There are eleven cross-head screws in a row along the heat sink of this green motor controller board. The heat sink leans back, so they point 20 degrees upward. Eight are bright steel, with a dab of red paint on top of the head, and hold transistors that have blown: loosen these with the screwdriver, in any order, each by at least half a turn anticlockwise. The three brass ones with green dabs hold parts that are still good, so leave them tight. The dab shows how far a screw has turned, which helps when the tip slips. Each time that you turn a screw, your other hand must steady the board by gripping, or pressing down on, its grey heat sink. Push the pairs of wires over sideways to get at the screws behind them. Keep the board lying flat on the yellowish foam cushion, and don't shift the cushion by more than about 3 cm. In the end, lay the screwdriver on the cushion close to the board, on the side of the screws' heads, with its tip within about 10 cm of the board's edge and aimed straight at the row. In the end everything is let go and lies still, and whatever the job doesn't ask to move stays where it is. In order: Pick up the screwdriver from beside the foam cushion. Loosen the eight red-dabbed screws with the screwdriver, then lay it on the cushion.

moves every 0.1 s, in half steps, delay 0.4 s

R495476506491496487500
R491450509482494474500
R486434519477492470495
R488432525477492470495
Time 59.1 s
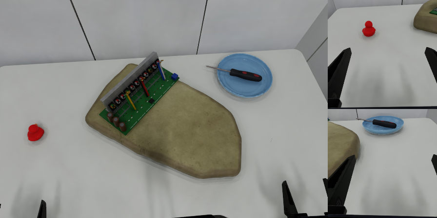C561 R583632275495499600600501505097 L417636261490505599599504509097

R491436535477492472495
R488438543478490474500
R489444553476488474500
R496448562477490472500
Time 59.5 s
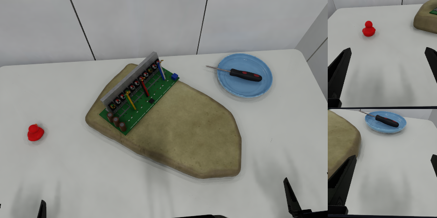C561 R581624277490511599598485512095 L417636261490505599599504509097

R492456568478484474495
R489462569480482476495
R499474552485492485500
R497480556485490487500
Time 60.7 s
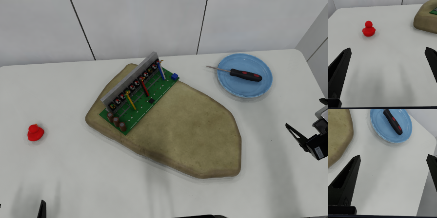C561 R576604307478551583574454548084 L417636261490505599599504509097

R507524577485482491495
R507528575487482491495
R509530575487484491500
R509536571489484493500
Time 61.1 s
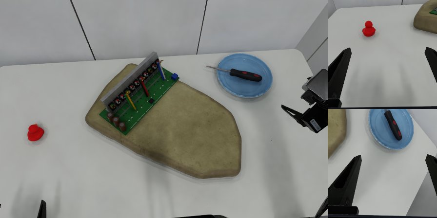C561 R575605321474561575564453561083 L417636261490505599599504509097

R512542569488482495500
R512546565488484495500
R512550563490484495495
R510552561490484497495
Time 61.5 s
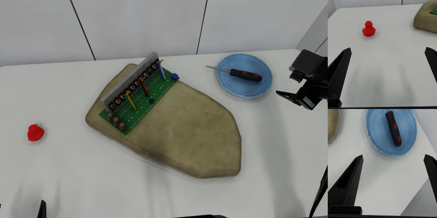C561 R576610334469569566552454572078 L417636261490505599599504509097

R513554557490484497500
R513560555490484497500
R513564551492484499500
R514560545492486499500
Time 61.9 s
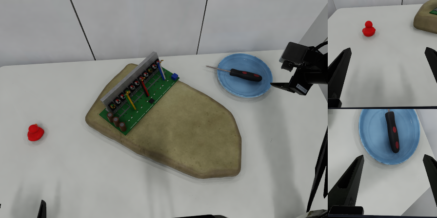C561 R577618346464574557540457581075 L417636261490505599599504509097

R511542529494492499500
R510534523496492500500
R506530519498492500500
R508530519498494500500
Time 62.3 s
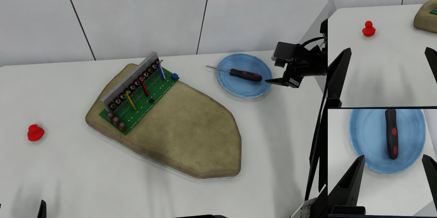C561 R579629356459577548530461587074 L417636261490505599599504509097

R507530515496494500500
R507524511
R507518511500496502500
R507516509
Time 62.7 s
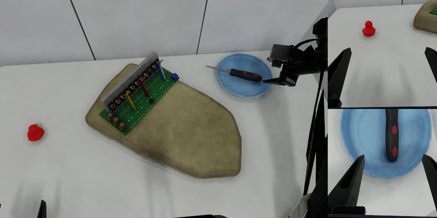C561 R580636360456579544524464590074 L417636261490505599599504509097

R507516509498498500500
R505516509498496500500
R505514509
R505510507
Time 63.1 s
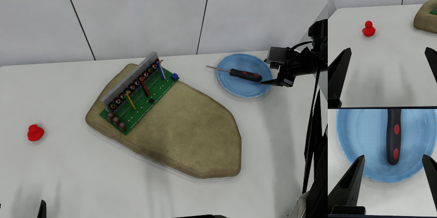C561 R580640362454579541522465591074 L417636261490505599599504509097

R506506503
R504502502
hold
R493520511500502500475 L509472507501506490500
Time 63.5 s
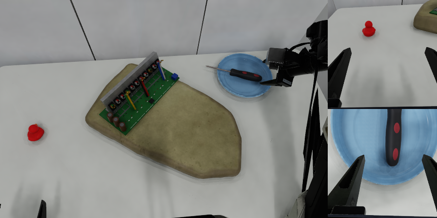C561 R580642363454579540520466592074 L417636261490505599599504509097

R486542523500504498475 L519444514502514480500
R482550520498504498486 L519438516502514480500
R478548516496502500490 L522440522500516480495
R482542516498502500491 L525438528498518476495
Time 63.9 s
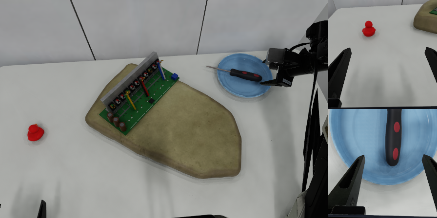C561 R581643364454579540520465592069 L417635261491505599600503509097

R487536515498502498495 L521442528498516478500
R487534511 L525446532496516480500
R485532513 L527444537496516478500
R487528511 L517448538496510480500
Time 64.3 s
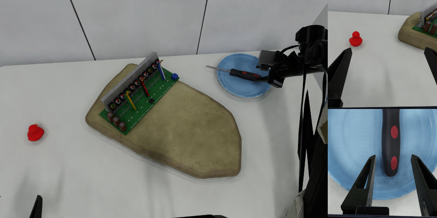C561 R578650368455579542523465591044 L421624264501504600599488499094

R493520505 L522452542496514480495
R500510502 L530450545496518478495
R502504500 L530454545494516479500
R502504500500500500460 L534458547494516481500
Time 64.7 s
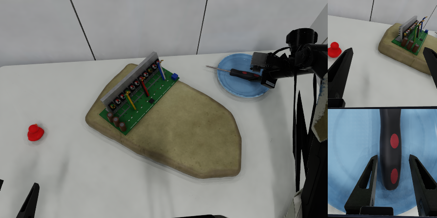C561 R575655371455579542524465591042 L426613270513504599596473489093

R502504500500500500460 L537458552494518479500
R502504500500500500472 L535462552494516479500
R502504500498500500473 L535468554492516481495
R502504500498500500473 L541468556490518479495
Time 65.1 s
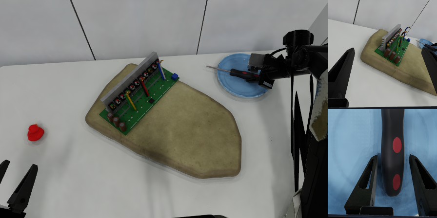C561 R575656371455579541524466591035 L431603277523503597589459480088

R502504500 L539470556490516481500
R502504500 L545476558490516481500
R502504500 L549480561490516481500
R502504500 L549484559490516481500
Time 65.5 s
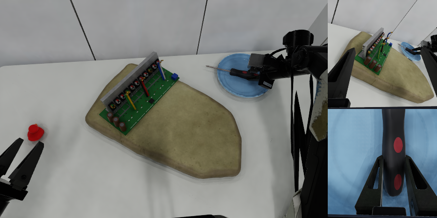C561 R575656371455579542524466591028 L438595286534502594579445472085

R503486494 L551488559490516481494
R503468488 L555492559490518481494
R503456488 L555494559488518483500
R493442489504502498490 L557502560487516485500
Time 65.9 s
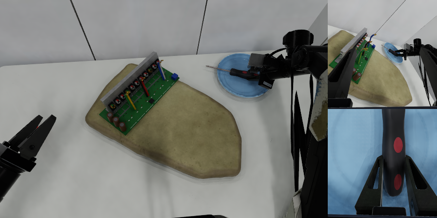C561 R575656371455579542524466591028 L446590296544502590567433468084

R485440487506504497490 L561502558488516483500
R480442482504504496490 L563508556486518483500
R468444475504504498490 L565512554485516485495
R465450471502506498490 L565516554485516485495
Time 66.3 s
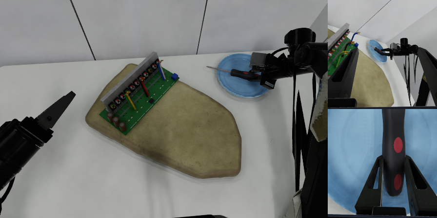C561 R574653368455580539524469592028 L455587306554501584554423466078

R461450470504506498490 L567518553485518485500
R472466481 L543516536491510491500
R472468481504502498490 L545520532491510491500
R468466477502506496490 L557522533487514487500
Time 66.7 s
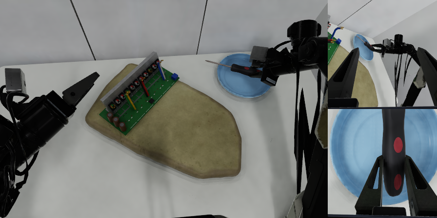C561 R571643365458580542528467590028 L467587315562500578540414468075

R457456470502506496490 L569524541487516485500
R466462479 L547528531489510493500
R470466479504504498490 L548530527489510493495
R468466477502508498490 L558528526487514489495
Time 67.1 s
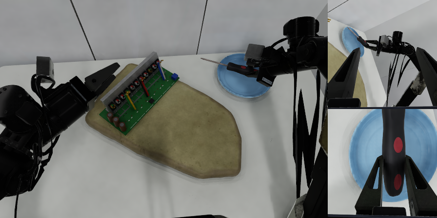C561 R565637360461581544531466589028 L476589322569500573530409471074

R459458470502506496490 L569534531487516487500
R466464479 L548534525489510493500
R468462481504502498490 L548536521488510495500
R466460477504508498490 L556534521487512491500
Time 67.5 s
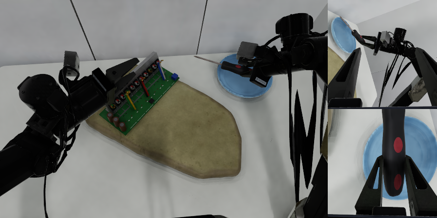C561 R559631356464581546535465587028 L486593327574499567521405476071

R458450472504508498490 L570536523487516489500
R466460481 L548538519490510495500
R468460481506504499490 L549538517490508495500
R466462477504508498490 L553532517489510493500
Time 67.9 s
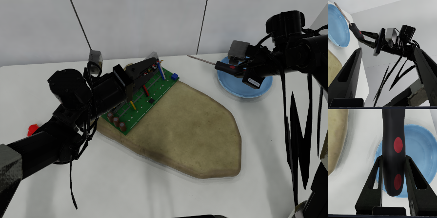C561 R553626351468582547538465586028 L495598331579499561513402482069

R460456474504506498490 L559528516491510493500
R467462483 L541530514492506495500
R475468488504502498490 L535520513496504498500
R479474488 L531508515
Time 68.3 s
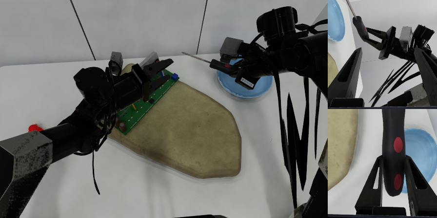C561 R547620347471582549542464584028 L505603334583498556506401488069

R477476488504502500490 L531504515
R481480490 L525508512
R485482493502502500490 L521508510
R486484495 L517508508498502500500
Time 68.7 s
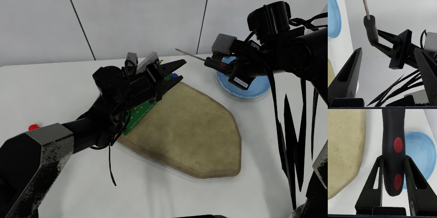C561 R542614343474582551544463582028 L512606337585498552503400491069

R488484495504502498490 L517506508
R488486495 L517506508
R487486493 L518506506
R492488497 L514506503
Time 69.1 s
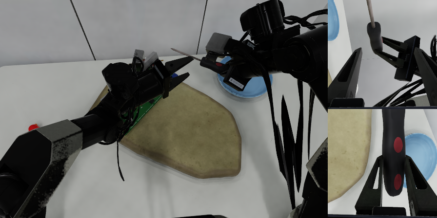C561 R538611341475582552545463581028 L516606339585497552502400491069

R496492500 L508506503
R500494502 L504504500
R500494502 L502504500
R500496500
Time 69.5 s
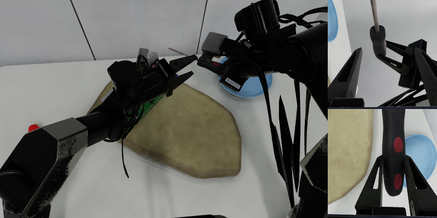C561 R536610340476582552545462581028 L519607340586497551502400491069

R500496500
R500494500
R500494500
R500494500
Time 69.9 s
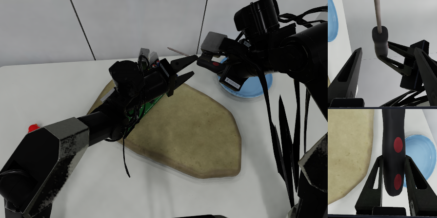C561 R536610340476582552545462581028 L519607341586497551502400491069

R500494500
R500494500
R500496500
R500496500
R500494500
